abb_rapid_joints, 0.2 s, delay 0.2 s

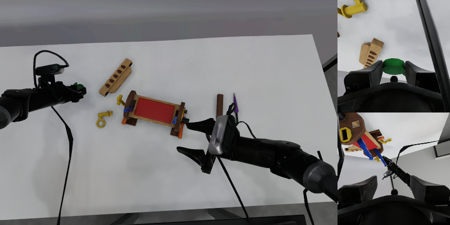R joints 12 102 -37 -70 -54 44, 288 -30 225, 30 88 -37, -90 39 20, 63. L joints 12 128 -76 -61 28 73, 494 324 81, 51 -32 -80, 21 95 -25, 38. Camera 177 18 774, 31 -1 -95, -3 -100 0
T_ROB_R: MoveAbsJ [12.1,101.8,-36.7,-69.5,-53.6,43.7], vmax, fine, tool0;
T_ROB_R: g_MoveTo 62.9;
T_ROB_L: MoveAbsJ [12.3,128.2,-76.5,-61.3,27.8,73.2], vmax, fine, tool0;
T_ROB_L: g_MoveTo 38.2;

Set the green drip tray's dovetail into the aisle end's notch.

T_ROB_R: MoveAbsJ [12.4,101.8,-36.6,-68.4,-52.9,42.7], vmax, fine, tool0;
T_ROB_L: MoveAbsJ [9.2,110.9,-57.0,-69.2,35.4,54.6], vmax, fine, tool0;
T_ROB_L: g_MoveTo 23.9;
